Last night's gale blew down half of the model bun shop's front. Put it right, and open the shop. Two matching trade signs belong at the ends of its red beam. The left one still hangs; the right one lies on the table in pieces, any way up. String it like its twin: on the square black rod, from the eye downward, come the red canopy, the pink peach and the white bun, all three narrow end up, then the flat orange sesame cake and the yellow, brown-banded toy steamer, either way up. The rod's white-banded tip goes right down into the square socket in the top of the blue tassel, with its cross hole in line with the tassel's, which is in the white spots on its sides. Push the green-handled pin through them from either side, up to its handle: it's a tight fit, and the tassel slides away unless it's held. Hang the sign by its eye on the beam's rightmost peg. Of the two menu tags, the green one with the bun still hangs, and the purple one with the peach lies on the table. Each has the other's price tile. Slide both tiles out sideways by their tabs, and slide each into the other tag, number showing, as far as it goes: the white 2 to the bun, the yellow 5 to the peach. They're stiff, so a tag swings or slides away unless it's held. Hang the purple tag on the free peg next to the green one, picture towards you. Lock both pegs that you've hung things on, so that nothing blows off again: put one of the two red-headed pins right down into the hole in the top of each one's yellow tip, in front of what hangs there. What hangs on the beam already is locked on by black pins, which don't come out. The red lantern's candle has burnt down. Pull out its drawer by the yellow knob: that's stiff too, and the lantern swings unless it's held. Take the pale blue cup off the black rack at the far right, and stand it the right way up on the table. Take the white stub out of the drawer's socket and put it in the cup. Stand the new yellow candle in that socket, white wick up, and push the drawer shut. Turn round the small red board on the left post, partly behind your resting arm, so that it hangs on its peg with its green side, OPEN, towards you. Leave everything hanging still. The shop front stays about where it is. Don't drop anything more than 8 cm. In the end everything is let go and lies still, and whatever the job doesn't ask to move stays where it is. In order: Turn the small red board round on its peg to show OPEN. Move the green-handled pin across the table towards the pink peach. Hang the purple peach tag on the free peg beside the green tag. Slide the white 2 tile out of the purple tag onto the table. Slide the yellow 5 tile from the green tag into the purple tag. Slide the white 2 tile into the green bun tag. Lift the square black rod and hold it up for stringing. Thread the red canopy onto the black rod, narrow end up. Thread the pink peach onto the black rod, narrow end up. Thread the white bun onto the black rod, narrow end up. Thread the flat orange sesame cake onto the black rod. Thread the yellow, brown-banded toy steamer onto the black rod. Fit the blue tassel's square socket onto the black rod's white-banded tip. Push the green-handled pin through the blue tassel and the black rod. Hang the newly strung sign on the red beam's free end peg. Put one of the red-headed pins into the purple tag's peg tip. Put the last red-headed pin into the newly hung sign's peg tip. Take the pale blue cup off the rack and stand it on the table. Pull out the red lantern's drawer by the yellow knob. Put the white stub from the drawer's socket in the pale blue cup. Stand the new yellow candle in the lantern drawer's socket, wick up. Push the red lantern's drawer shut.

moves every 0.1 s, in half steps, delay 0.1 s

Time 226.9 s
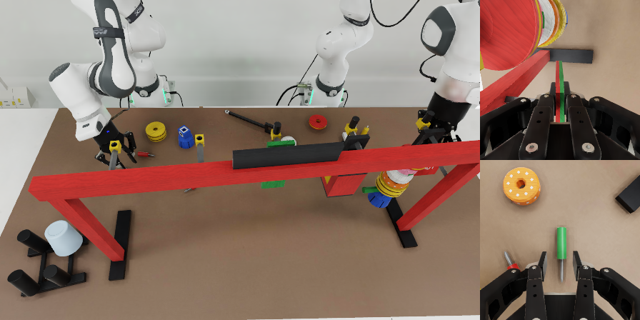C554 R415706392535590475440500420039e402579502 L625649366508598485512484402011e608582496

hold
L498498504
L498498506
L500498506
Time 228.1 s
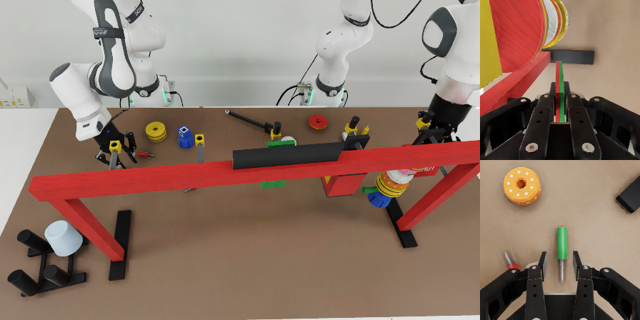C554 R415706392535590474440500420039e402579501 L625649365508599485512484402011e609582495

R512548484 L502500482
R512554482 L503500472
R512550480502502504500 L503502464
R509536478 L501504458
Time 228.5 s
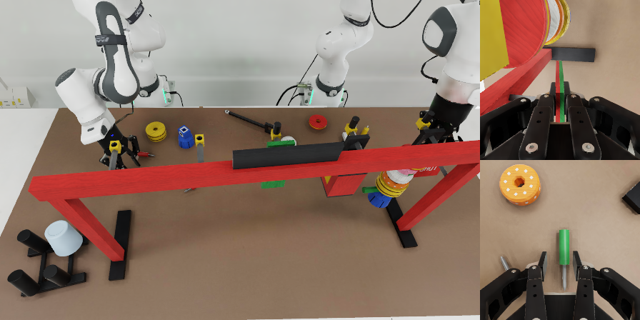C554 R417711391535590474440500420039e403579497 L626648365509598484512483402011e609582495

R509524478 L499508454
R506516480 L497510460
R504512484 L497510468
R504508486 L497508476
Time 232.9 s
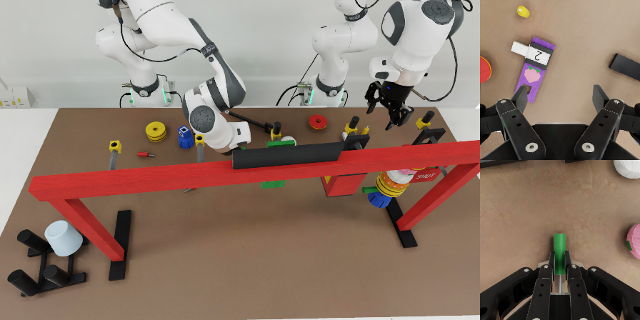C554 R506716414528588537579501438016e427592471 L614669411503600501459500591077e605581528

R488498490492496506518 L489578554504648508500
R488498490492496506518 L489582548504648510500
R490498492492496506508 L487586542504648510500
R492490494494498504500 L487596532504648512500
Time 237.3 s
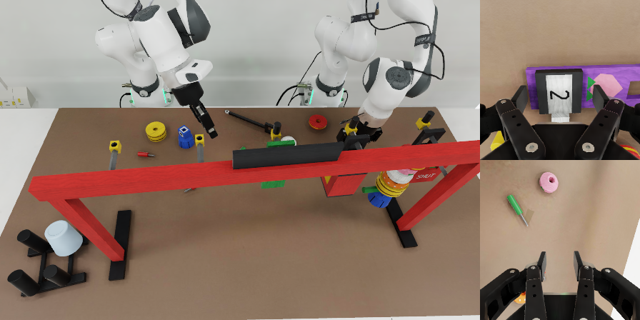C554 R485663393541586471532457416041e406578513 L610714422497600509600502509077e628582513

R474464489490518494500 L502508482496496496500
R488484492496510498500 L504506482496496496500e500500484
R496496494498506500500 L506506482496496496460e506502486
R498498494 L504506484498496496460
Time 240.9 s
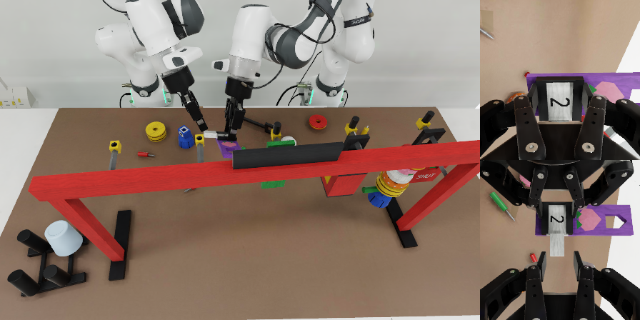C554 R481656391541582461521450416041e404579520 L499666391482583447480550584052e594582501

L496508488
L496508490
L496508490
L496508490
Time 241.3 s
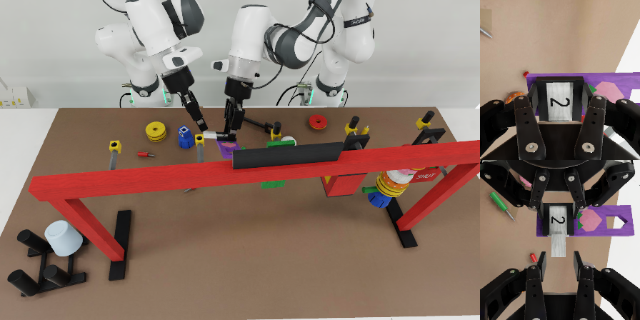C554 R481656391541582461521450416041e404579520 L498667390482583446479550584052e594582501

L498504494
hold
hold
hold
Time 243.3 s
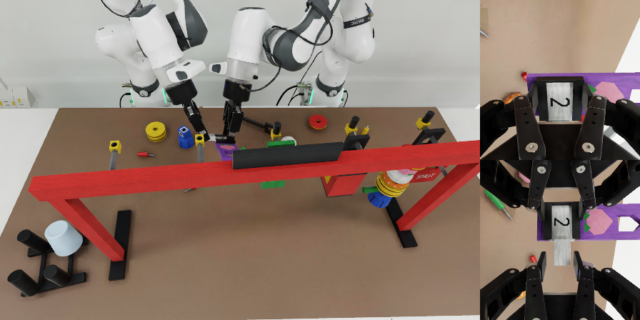C554 R482664388540584462520452415041e406578514 L498667389483583446479550584052e592583500

R516502500496496494500
R514498500496496494500 L502502502
R514498502496496494500 L502504502
R514498502496496494500 L502504502
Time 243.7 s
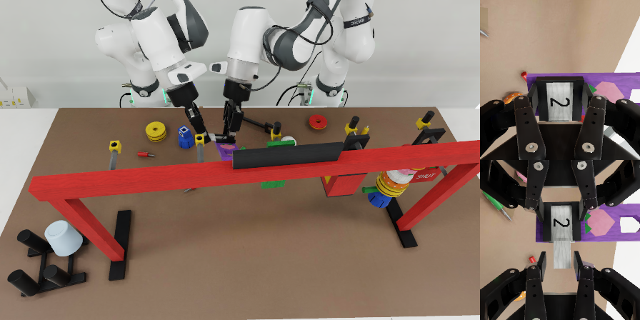C554 R483664387540583462520451415041e407578512 L498667389483582446479550584052e592583500

R514498504496496494500 L502502502
R510500504498496496460
R506504504498496498460
R500504502500498498461
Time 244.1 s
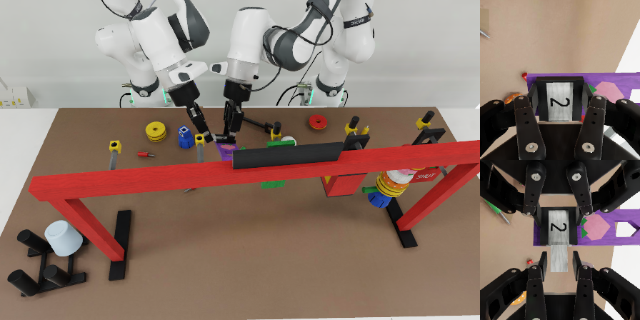C554 R485663387542582462521450416031e407578512 L498667389483583446479550584052e593583500

R498504502500500500477
R498504502500500500477
R498502502500500500477
R492500502
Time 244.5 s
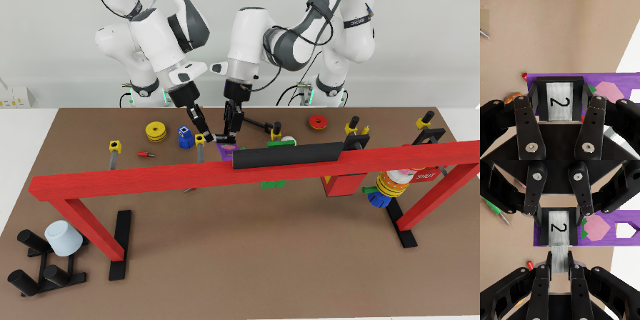C554 R485664388543582462521450416022e406578512 L498668389483583446479550584052e593583500

R486496500
R466492497
R446488495
R424484492
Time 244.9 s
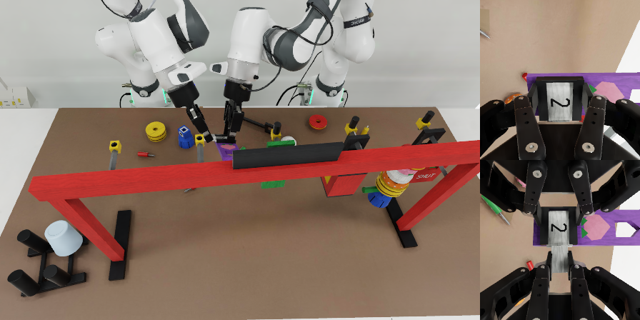C554 R484664387543582462521450416022e406578512 L498668389483583446479550584052e593583500

R408480492
R394478491
R390476493
R398476498 L506506500
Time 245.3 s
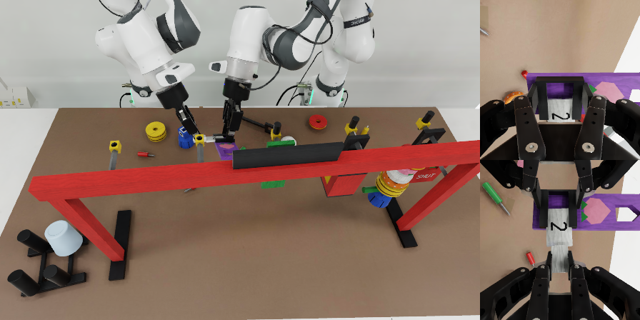C554 R474663384544582462522450416022e404578513 L497666389482582446479551584052e593583500

R416476502 L506508500
R444490507504502500490 L504506500
R462506505510500498490 L502504500
R456538489520502496490
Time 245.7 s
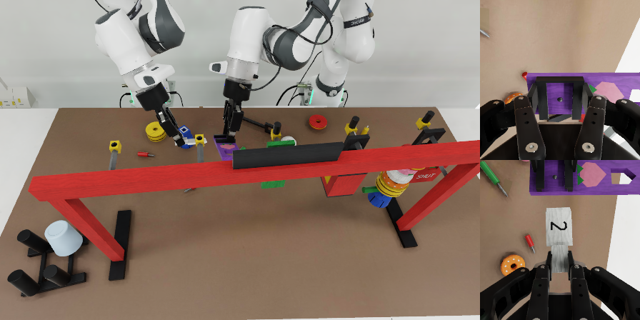C554 R465662382543582462520450416022e402578514 L498667389483583446480550584052e593583500

R447566471528502493490
R431600442538504491490 L496492492492500498490
R426622416544506491490 L492484486484500498490
R424634398548506491490 L485468468466500493490
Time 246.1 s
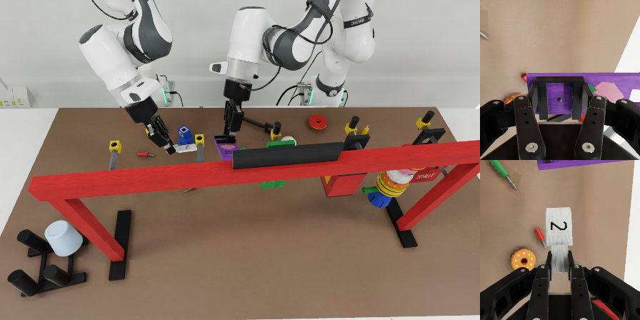C554 R456672380546584472517461410022e402579507 L498667389484582445480552583052e593583500

R427642388552506493490 L473454455450500491490
R431640390550506493490 L461438443436500488490
R456596415536504495490 L457450453450502493490
R460590421534504495490 L451446443442500489490
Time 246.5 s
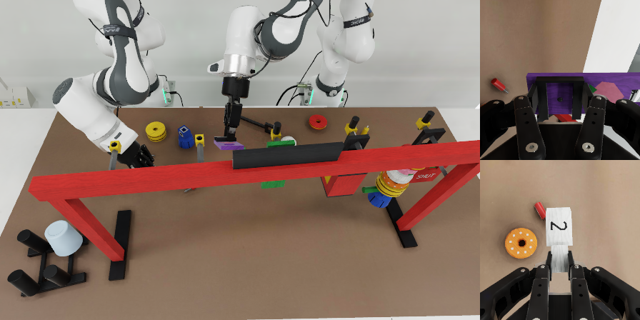C554 R443696367548588492512485402022e409584481 L498659383489563423484575564052e592583500

R470576437528502495490 L446442427432498482490
R471572445526502495490 L438436414419494478490
R477562459520502494490 L430440412419492476490
R487554472514502494490 L426446412423490476490
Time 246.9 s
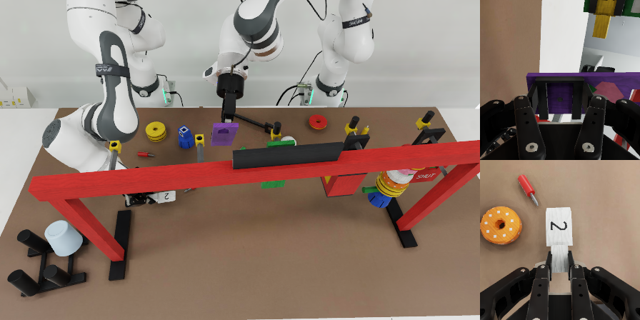C554 R439708360548588501510495401022e412591466 L496649375495536407490593536052e588584499

R496536482508500494490 L434464414438492481490
R502520490506498496490 L444476417452494485490
R504504492504498496490 L458492423472496489490
R504494492 L468500431484498494490
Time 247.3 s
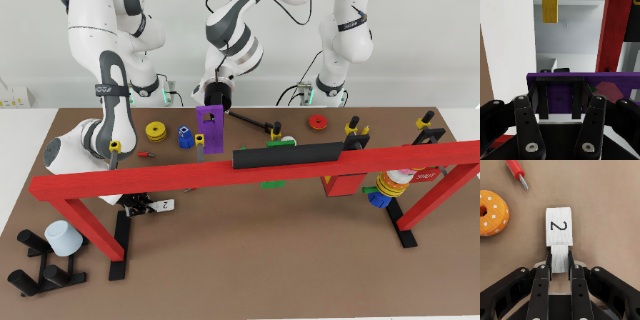C554 R437716358548588504510499401022e413596459 L491641365501505400499600505052e577588495

R504496494 L473506447492500498490
R504500494 L475510459
R504500494 L475516471
R504500494 L474520479
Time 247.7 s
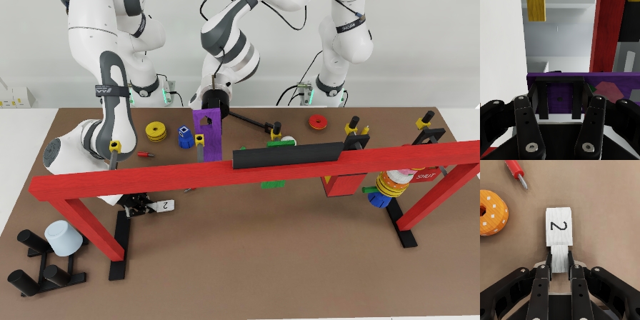C554 R437716358548588504510499401022e413596459 L491639359503500400500600500052e574591492

R504498494504500496529 L474522481
R504498494504500496529 L474522483
R504498494504500496529 L474522483
R502498496502500496519 L474522483
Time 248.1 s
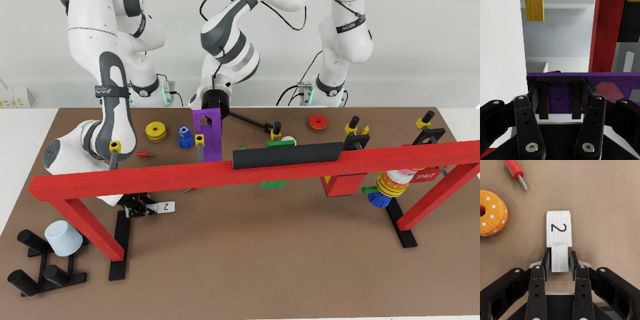C554 R437716358549587504510499401039e412596458 L491638358503499400500600499052e573591492

R500496498502500498505 L476522483
R500494500 L480518488
R498486502 L488510492
R496480502 L496502498
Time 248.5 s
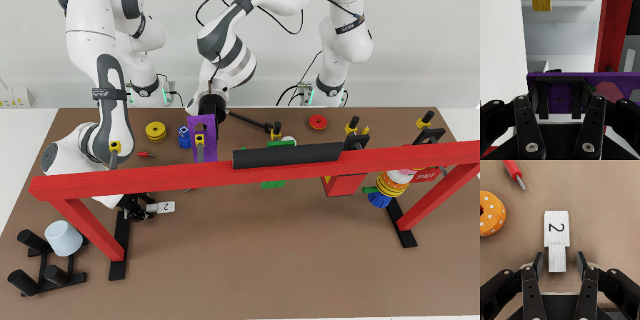C554 R437716357550586505511500401051e412597457 L488641356502499400500600499052e571593490

R488468502 L500496502
R478456503 L504494504
R470446505 L506494504
R466440509 L506496504
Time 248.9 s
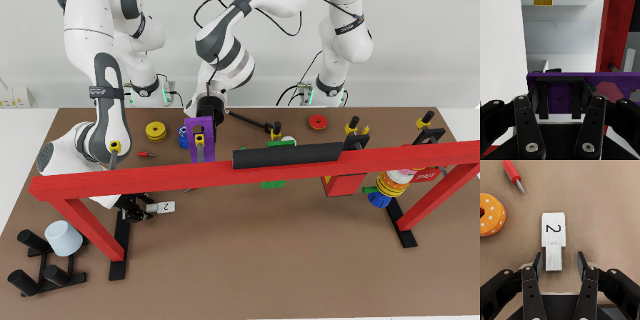C554 R437713355551586505511500401051e411597457 L487642356502499400500600499052e569594490

R468446515 L506498506
R470454517 L506498506
R475470521502500508500 L506498506
R481480522502500508500 L506498506
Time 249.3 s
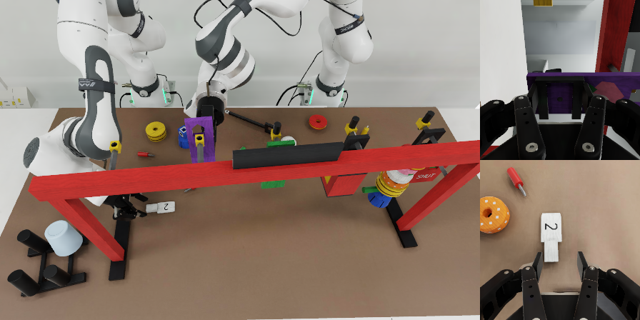C554 R434707354553585504510499401051e409596458 L487642355502499400500600499052e569594490

R485486522502500508500 L506498506
R485490522504500508500 L506498506
R485490522504500508500 L506500506
R485490522504500508500 L504502506
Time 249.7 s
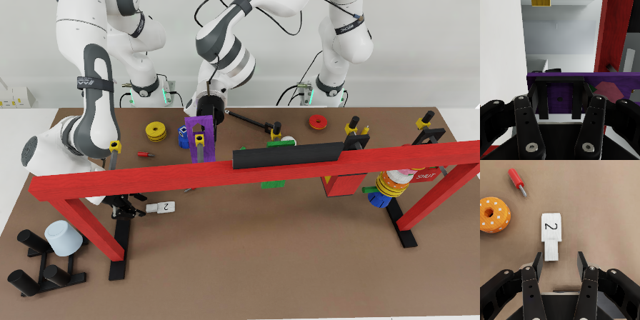C554 R434707354553585504511499401051e409596459 L487641356502499400500600499052e570594490

R488488520502502506500 L502502504
R494490516
R498494516
R500500512
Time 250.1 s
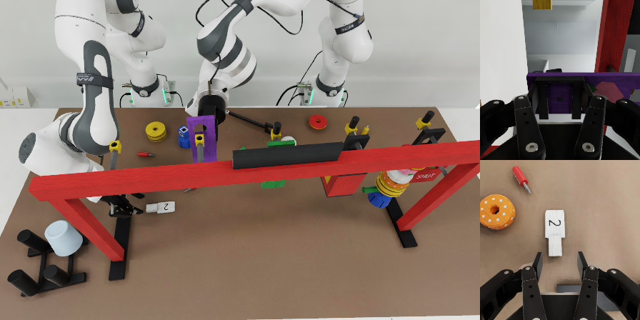C554 R432705356551586505510500401051e409595460 L488641356502500400500600500052e570593490

R502504506
R502506500
R500504494
R500504492
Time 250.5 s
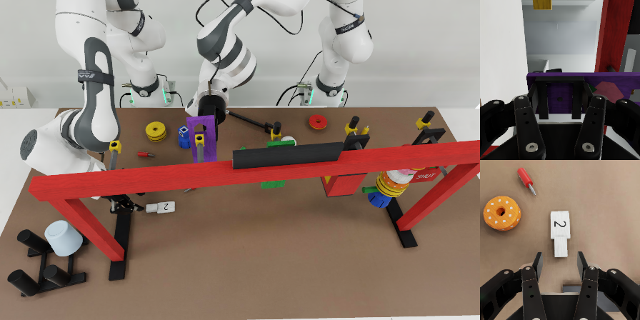C554 R432705358550586506510501401051e409593462 L488641356502500400500600500052e570593490

R498502492
R498502494
R500502496
R500502496
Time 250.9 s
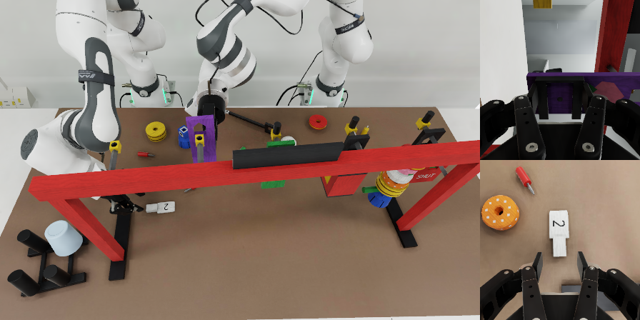C554 R432705357550586505510500400051e409594462 L488641356501500400500600500052e570593490

R500502496
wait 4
L500500498
L500502496
L500502496
L500502496
L500502494
L500502492
L500502488
L502502484
L502502482
L501502478
L499502478
L497502476
L495504476
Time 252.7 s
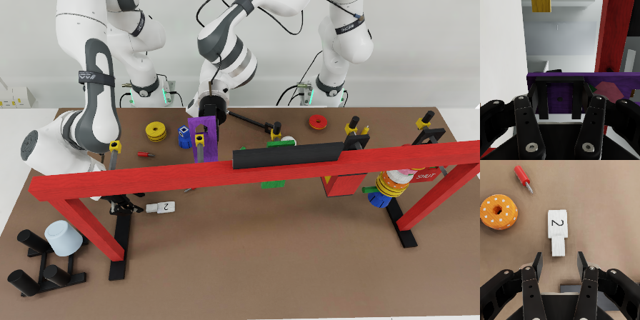C554 R432705357550586505510500400051e409594461 L489641355502500400500600500052e571593490

L493506474
L491508474
L491508472
L491508472
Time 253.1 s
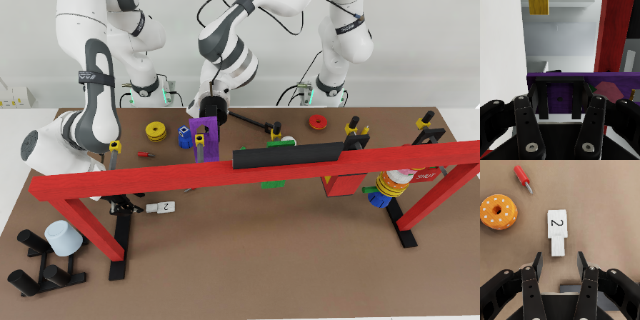C554 R432705357550586505510500400051e409594461 L489640354503500400500600500052e571593490

L489510472
L489510474
L489510474
L489510478
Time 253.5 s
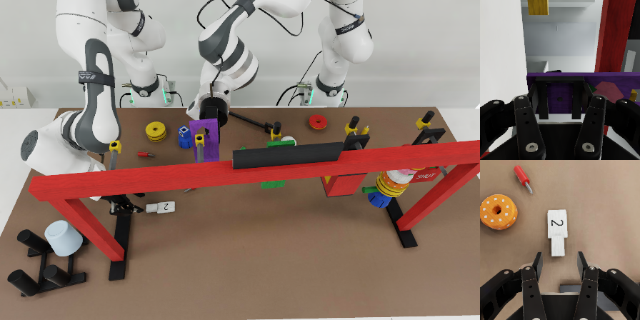C554 R432705357550586505510500400051e409594461 L490640353503500400500600500052e570594489

L489508478
L489508478
L489510478
L491510478
L493510478
L494508480
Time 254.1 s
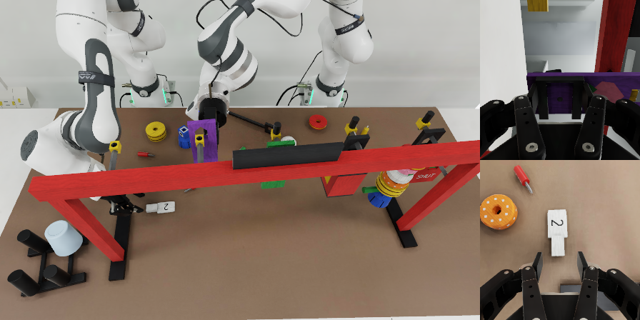C554 R432705357550586505510500400051e409594461 L489640352502499400500600499052e570594489

L498508482
L500508484
L500508484
L500508486
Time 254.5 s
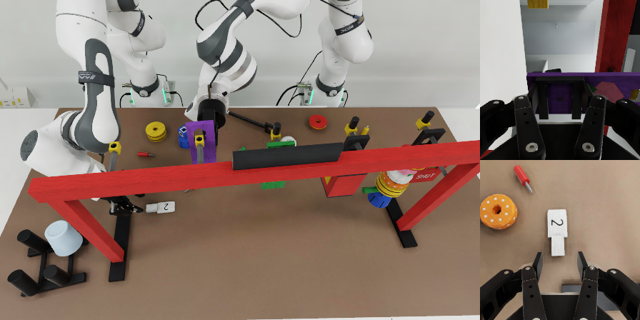C554 R432705357550586505510500400051e409594461 L488641352501499400500600499052e569595488

L502506488
L502504494
L496500504
L494496512
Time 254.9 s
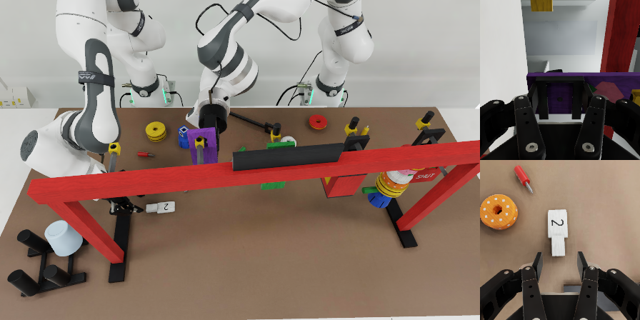C554 R432705357550586505510500400051e409594461 L489642348502500400501600500052e568596487

L494494514
L496496514
L500496512
L504496508
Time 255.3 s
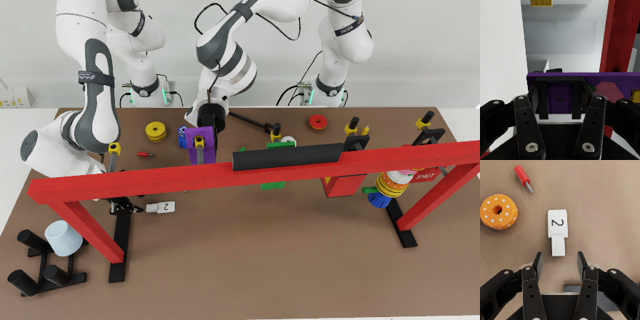C554 R432705357550586505510500400051e409594461 L487642349501500400501600500052e568596487

L508496506
L508496504
L510496504
L512496500
L512496498500500500490
L512500492
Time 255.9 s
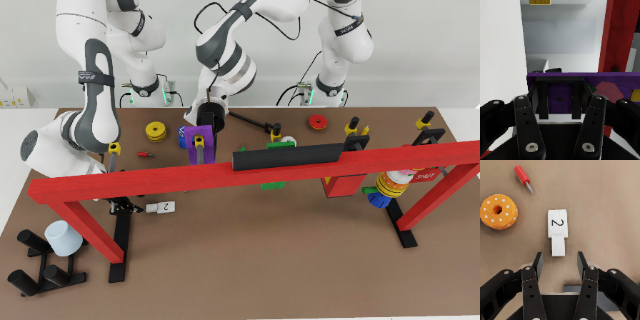C554 R432705357550586505510500400051e409594461 L487641349501499400501600499052e568596487

L512502486
L512502480
L511502478
L507504472
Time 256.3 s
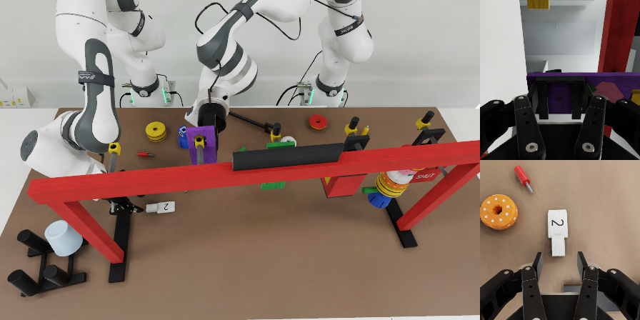C554 R432705357550586505510500400051e409594461 L489641348502499400501600499052e568596487

L501504468
L501504456
L499504444
L502506432
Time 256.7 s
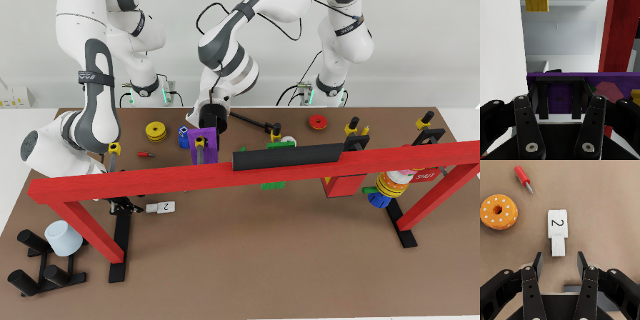C554 R432705357550586505510500400051e409594461 L489641347501500400500600500052e568596486

L502506426
L502506430
L498506438
L493508454
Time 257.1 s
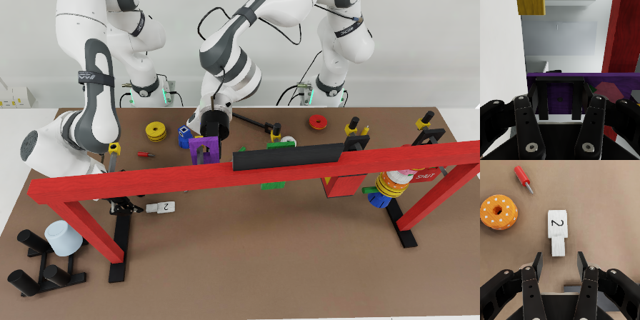C554 R432705357550586505510500400051e409594461 L491640340502500400500600500052e567598483

L493510466
L491514474
L491518478
L490526480
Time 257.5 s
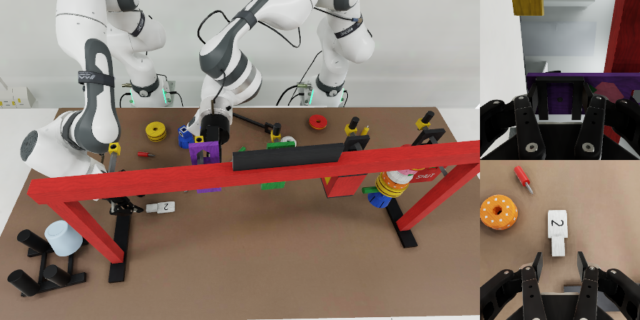C554 R432705357550586505510500400051e409594461 L491640338502499400500600499052e567599482

L490534480
L490534480
L490534482
L490526482
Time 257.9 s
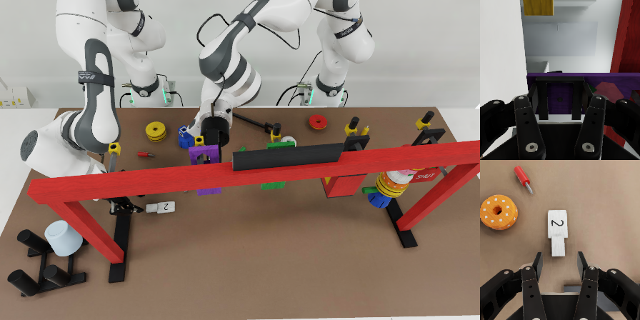C554 R432705357550586505510500400051e409594461 L491643338502500400501600500052e566600481

L490522482
L492516482
L492512484
L492510484498504500518
